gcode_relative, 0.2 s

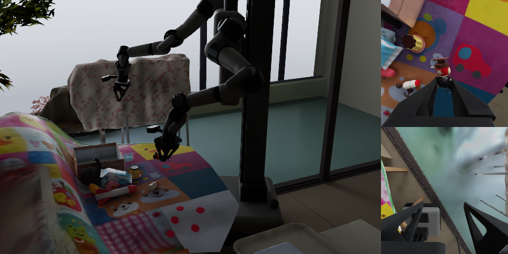R 596 -294 154, 15 0 -99, 0 -100 0, 89. L 299 335 82, 20 -16 -97, -63 -78 0, 29. Base. Camera 126 1990 822, 4 -94 -34, -100 -4 0

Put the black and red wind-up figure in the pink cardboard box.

T2 G91 G1 X0.7 Y-21.0 Z-4.8 A-1.4 B3.1 C1.1 S16.0
